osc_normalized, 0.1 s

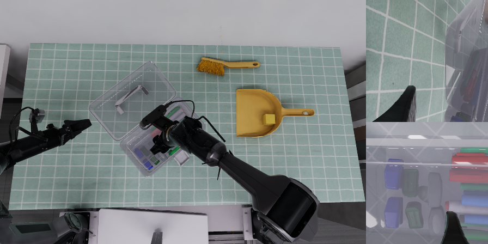R 264 18 96, 10 22 -97, 65 -75 -11, 49. L 298 282 98, 46 -73 -51, 5 -54 84, 98. Camera 147 12 868, 21 -6 -98, -1 -100 6

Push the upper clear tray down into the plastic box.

[-0.002, 0.000, -0.003, 0.004, -0.001, 0.002, 0.00, 0.000, 0.000, 0.000, 0.000, 0.000, 0.000, -0.97]
